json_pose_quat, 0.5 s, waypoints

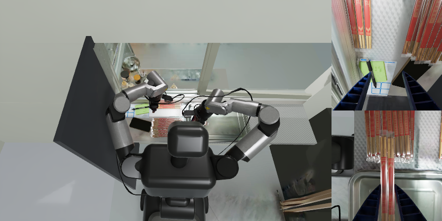R 316 -107 83, -1 31 -95, 100 4 1, 25. L 423 161 89, -3 19 -98, -99 -16 0, 58. Camera -187 36 1195, 47 3 -88, 2 -100 -2
{"right": {"position": [0.316, -0.107, 0.083], "rotation": [0.111, -0.683, -0.713, -0.111], "gripper": 0.025}, "left": {"position": [0.423, 0.161, 0.089], "rotation": [0.061, -0.758, 0.645, 0.073], "gripper": 0.058}}

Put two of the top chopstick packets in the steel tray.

{"right": {"position": [0.338, -0.223, 0.062], "rotation": [0.108, -0.696, -0.701, -0.112], "gripper": 0.020}, "left": {"position": [0.387, 0.124, 0.089], "rotation": [0.051, -0.751, 0.655, 0.062], "gripper": 0.064}}
